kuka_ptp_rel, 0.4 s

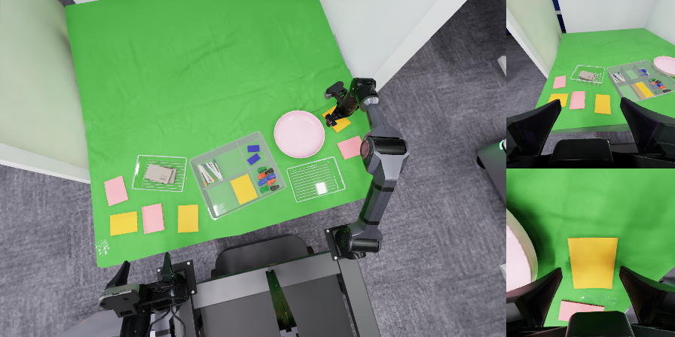R joints -16 139 -111 -1 64 -38, 458 -447 22, 0 0 -100, 37 -93 0, 95. L joints -1 -1 -27 -1 64 1, 108 298 252, 86 -3 -52, -5 -100 -3, 100. Camera 142 -2 884, 22 -6 -97, -24 -97 0

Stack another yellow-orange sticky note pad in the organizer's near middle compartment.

R: PTP_REL {A1 0.02, A2 0.78, A3 0.49, A4 -0.01, A5 -1.29, A6 0.05}
R: GRIP(95.2)
L: GRIP(99.8)
